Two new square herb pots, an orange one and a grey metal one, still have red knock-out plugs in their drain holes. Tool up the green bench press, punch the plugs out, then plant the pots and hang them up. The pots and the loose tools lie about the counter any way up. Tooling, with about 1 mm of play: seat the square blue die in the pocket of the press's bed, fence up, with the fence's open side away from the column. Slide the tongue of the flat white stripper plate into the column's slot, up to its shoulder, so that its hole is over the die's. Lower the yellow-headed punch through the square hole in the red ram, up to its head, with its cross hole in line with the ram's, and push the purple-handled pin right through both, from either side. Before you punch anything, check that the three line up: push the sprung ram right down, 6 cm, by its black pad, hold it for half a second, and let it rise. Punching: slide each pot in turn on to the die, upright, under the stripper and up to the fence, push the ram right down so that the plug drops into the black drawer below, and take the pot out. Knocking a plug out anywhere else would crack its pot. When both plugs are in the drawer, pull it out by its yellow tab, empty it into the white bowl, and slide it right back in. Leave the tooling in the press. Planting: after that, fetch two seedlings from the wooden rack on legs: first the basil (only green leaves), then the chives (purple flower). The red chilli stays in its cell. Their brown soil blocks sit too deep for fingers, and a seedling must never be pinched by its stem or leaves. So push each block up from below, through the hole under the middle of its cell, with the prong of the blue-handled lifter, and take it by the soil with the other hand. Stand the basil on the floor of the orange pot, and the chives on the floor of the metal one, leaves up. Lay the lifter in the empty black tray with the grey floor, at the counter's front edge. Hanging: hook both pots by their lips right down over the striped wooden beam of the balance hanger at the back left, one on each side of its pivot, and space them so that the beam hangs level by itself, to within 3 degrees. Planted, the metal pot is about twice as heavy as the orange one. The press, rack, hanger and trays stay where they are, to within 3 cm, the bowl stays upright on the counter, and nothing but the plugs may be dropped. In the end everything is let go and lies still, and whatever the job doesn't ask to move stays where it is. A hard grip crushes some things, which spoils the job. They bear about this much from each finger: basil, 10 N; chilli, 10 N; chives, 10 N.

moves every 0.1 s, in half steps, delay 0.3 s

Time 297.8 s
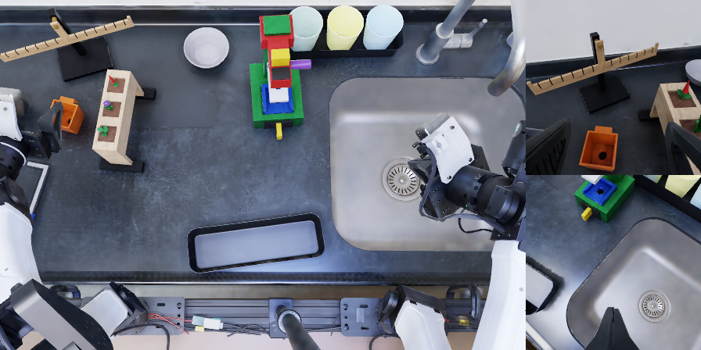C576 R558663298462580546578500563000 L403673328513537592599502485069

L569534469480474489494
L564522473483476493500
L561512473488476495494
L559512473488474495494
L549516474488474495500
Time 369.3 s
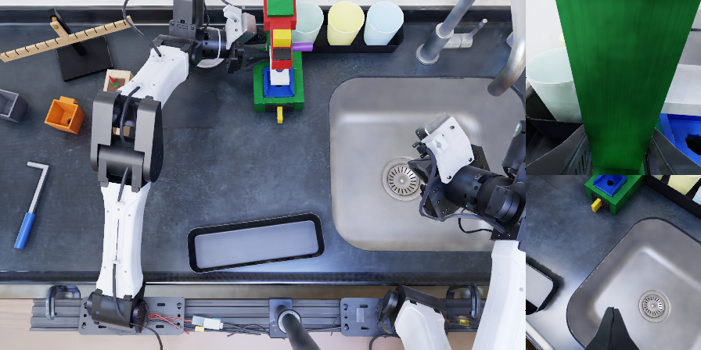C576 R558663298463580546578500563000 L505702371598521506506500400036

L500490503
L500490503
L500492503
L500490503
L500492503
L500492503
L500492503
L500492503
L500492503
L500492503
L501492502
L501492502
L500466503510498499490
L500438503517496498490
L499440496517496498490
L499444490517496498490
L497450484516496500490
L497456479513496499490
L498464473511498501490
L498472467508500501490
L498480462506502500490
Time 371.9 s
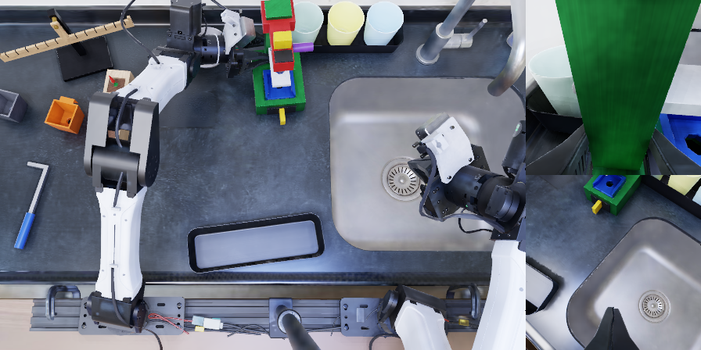C576 R558663298463580546578500563000 L504702370597521513513499401036

L502500448502510499490
L502502445500512500490
L504504441500514500490
L504504441500514500490
L504504441500514500490
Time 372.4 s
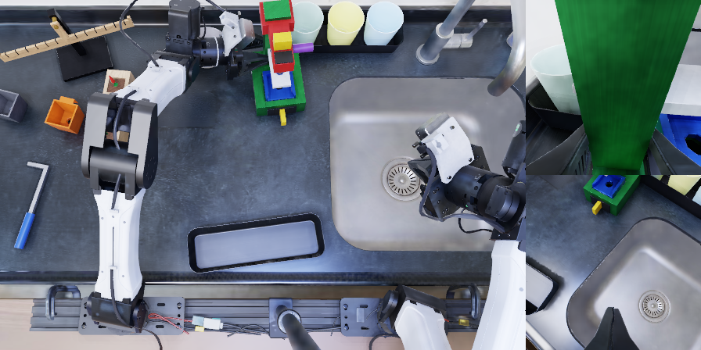C576 R558663298463580546578500563000 L503702370596522515516500401036

L504502444500516500490
L505502445499516498490
L507504444499516498490
L507504444499516498490
L507504447500518497490
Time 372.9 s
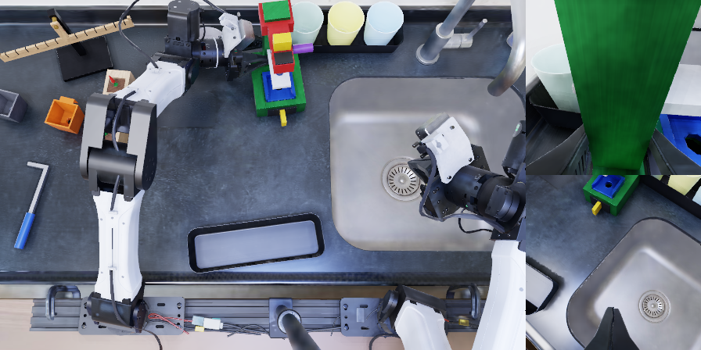C576 R558663298463580546578500563000 L503702369596522516517500401036

L508504448500518497490
L508504448500518497490
L508504448500518497490
L508504448500518497490
L508504448500518497490
L508502448500518497490
L508504448500518497490
L508504448500518497490
L508502448500518497490
L500500500500500500490
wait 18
L509512477489508496490
L517526453478518493490
L521526442477522491490
L526524432474524491490
L526510427478526490490
L528498423481528490490
L529494417481530490490
L529490414482530489490
L529490411482532489490
L531490407482532489490
L531490407482534489490
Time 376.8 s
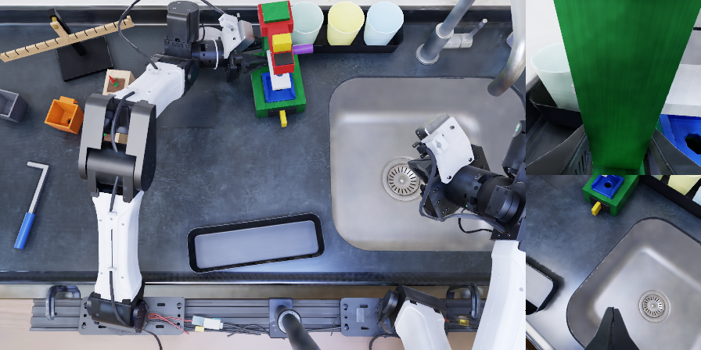C576 R558663298463580546578500563000 L503702369596523517518500402036

L531490402482534489490
L532490403482536489490
L533490400481536487490
L532490403483536486490
L532488403483536486490
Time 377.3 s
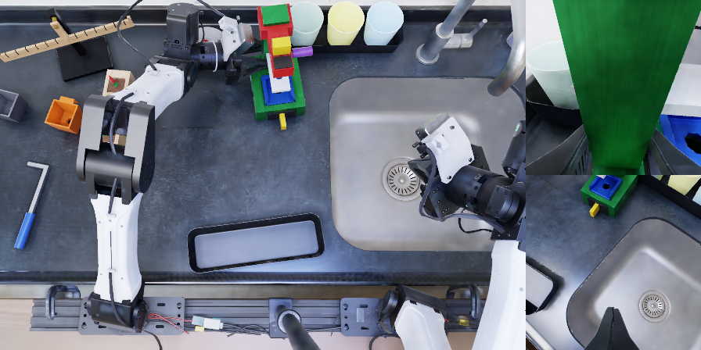C576 R558663298463580546578500563000 L503702367596524516517499401036

L530488413485532486490
L528488423488530489490
L524486437494526490490
L522484446498522491490
L520482453501520492490
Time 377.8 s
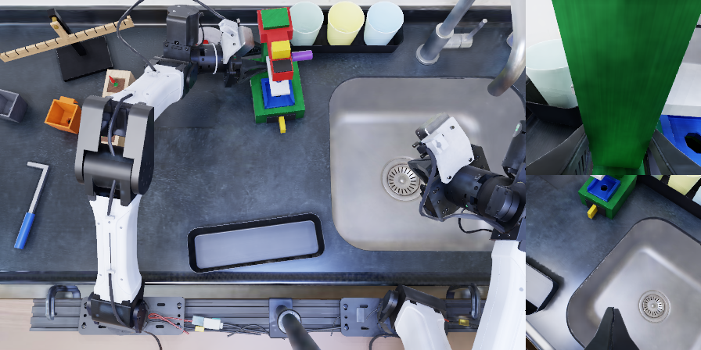C576 R558663298463580546578500563000 L503702365596524516516500401036

L520484453501520492490
L517488459500518494490
L515490463500516494490
L514494467500514494490
L512494468500514494490
L509498471500512497490
L507500475500512497490
L507500475500512497490
L507500475500512497490
L507500475500512497490
L507500475500512497490
L507500475500512497490
L507500475500510497490
L507500475500510497490
L507500475500510497490
L507500475500510497490
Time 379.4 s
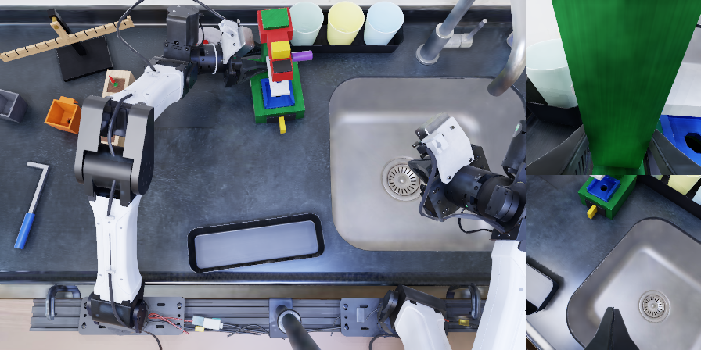C576 R558663298463580546578500563000 L503702365596524515516500401036

L507500475500510497490
L507500475500510497490
L507500475500510497490
L507500475500510497490
L507500481500508497490
L505500488500506497490
L506500495500504500490
L507500496
L506500495
L505500496
L506500495500502500520
L506500495500502500520
L506500495500502500519
L497504505
L489506512497492503500
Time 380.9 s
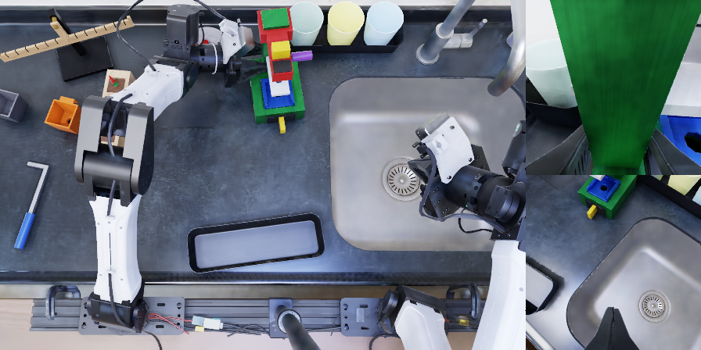C576 R558663298463580546578500563000 L504701364596523513513501401054

L489506512497492503500
L489506512497492503500
L491506511497492503500
L491506511497492503500
L491506511497494503500
L494504508
L497504505
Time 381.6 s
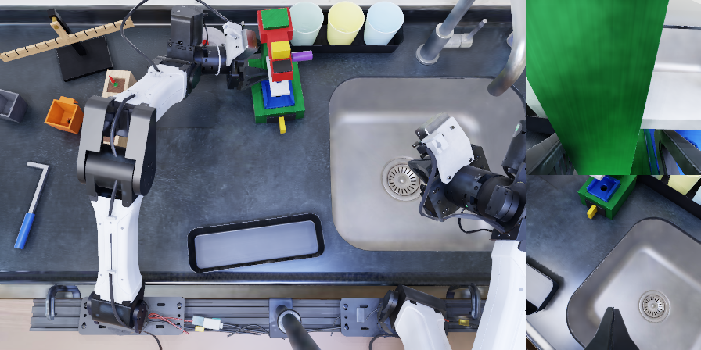C576 R558663298463580546578500563000 L505701363597523511512500401055

L498502504
hold
hold
hold
L493484495502502499500
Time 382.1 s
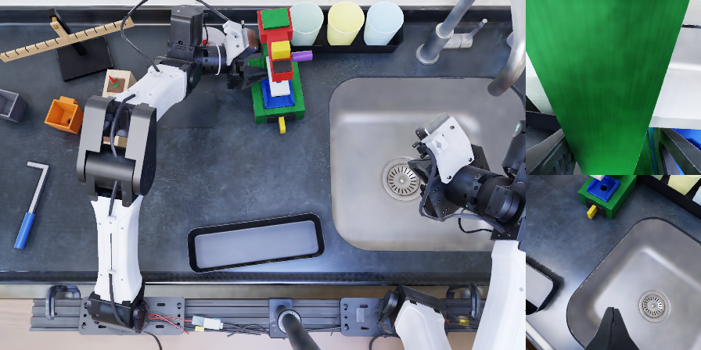C576 R558663298463580546578500563000 L504702364596524513513500401055

L486468491503506497500
L475462490503506497500
L468454488506506498500
L467440486509508495500
L467434484509508495500
L472436471503508495500
L476438460499508496500
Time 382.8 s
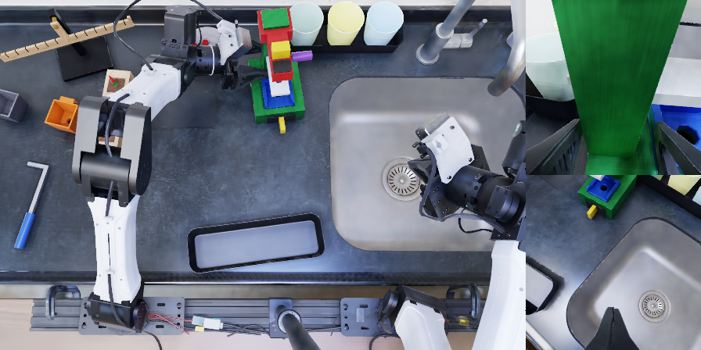C576 R558663298463580546578500563000 L500702364596526514515497401055

L475434450496504501500
L470436441492498507500
L454450434485492513500
L439464433482484519500
L436484439480482520500
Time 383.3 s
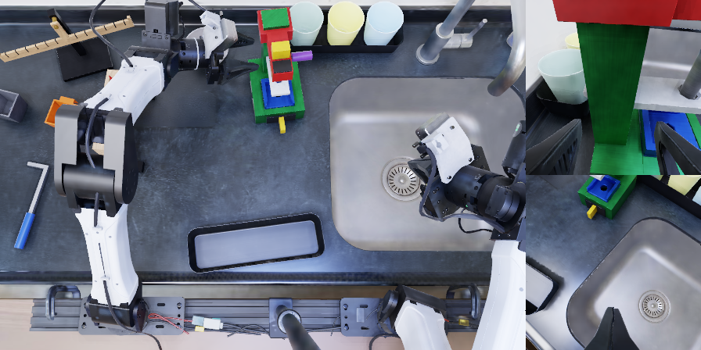C576 R558663298463580546578500563000 L494692362595527515516497401055

L432494437477482522500
L432498434477482522500
L430496431476482524500
L429492427476480524500
L429488427477482522500
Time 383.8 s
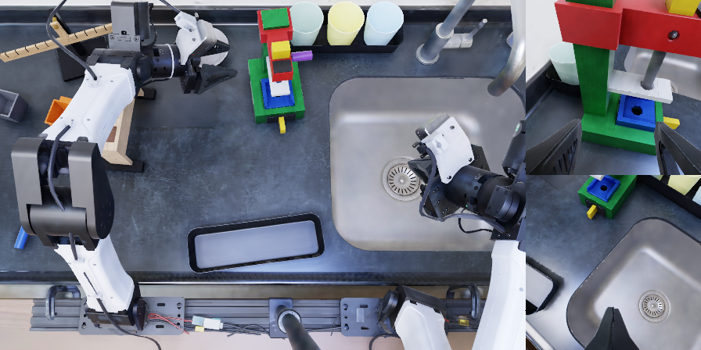C576 R558663298463580546578500563000 L483683353590538523528491404055

L429490424474482522500
L430486428476482521500
L431484430477482522500
L433478431479482521500
L456486446485490516500
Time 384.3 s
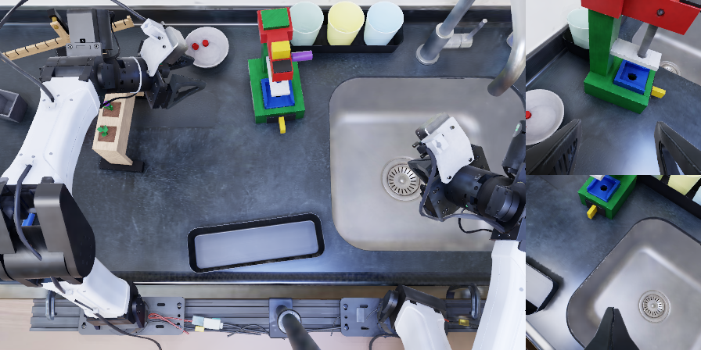C576 R558663298463580546578500563000 L467677342578554531546485412055

L453484446485490516495
L449480444483488517495
L436470439483484520500
L431460436484482522500
L434460433483484523500
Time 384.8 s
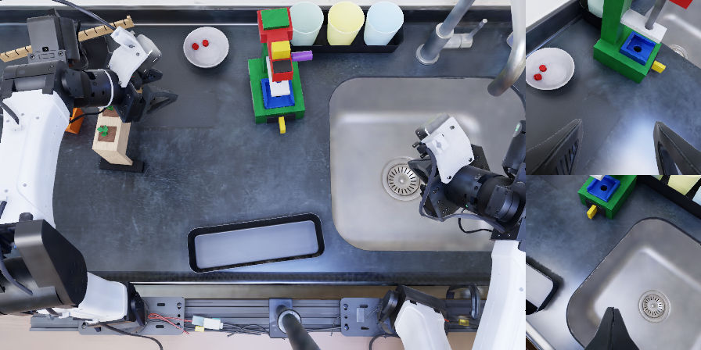C576 R558663298463580546578500563000 L456674335569564534556482419052

L435468432481484521500
L433476431479484521495
L430480431477484522495
L436482436480486523500
L436502442476488521500
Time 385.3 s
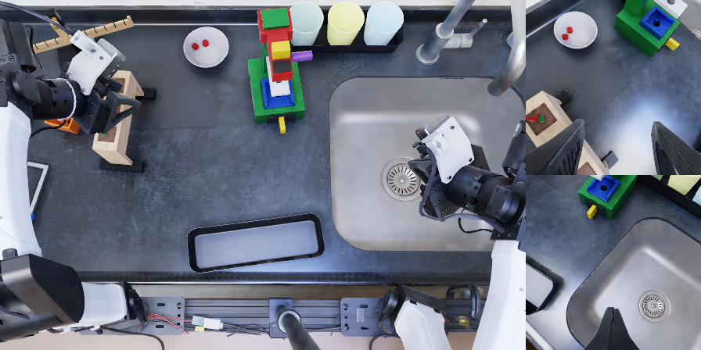C576 R558663298463580546578500563000 L441667327554575537570484431050

L436524444472490519500
L433536450470492518500
L430544452468490518495
L427550455466490519495
L431552457466490516500
